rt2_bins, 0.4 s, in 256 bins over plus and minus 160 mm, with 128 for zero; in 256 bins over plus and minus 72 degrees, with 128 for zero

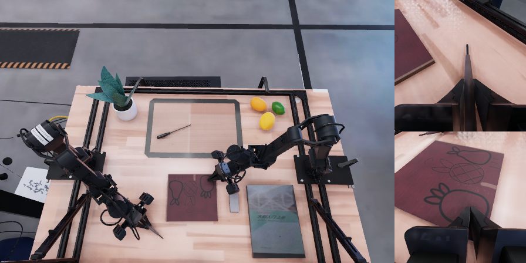R -53 -45 18, -29 76 -58, 93 37 1, 0. L -230 193 14, -44 -63 -64, -82 57 0, 12. Camera -311 10 1001, 43 0 -90, 2 -100 1

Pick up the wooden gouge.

0 129 128 128 128 128 128 255 174 113 165 152 112 127 255
